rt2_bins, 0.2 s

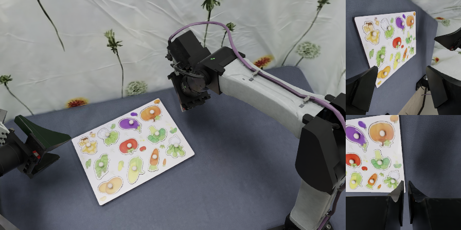R 383 -67 120, 41 17 -90, 17 -98 -11, 7. L 338 268 145, 56 -66 -51, 6 -57 82, 87. Camera -11 74 805, 48 -13 -87, -27 -96 0

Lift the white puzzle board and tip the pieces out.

0 130 138 101 126 133 131 254 125 125 96 114 139 129 0
